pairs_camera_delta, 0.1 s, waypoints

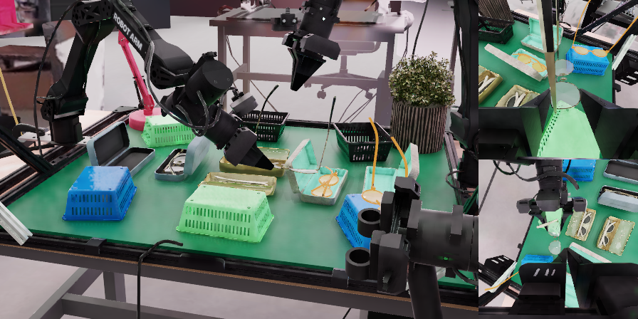R 104 -136 1065, -33 93 17, -15 -23 96, 0. L 45 4 1058, 78 56 27, 16 23 -96, 44. Camera 485, 0 -94 -35

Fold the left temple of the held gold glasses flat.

R: position x=+0 y=-1 z=+0 rotation rx=+0.0 ry=+0.0 rz=-0.1 grip=+1 | L: position x=+0 y=-2 z=-2 rotation rx=-0.4 ry=+0.1 rz=-0.2 grip=-44
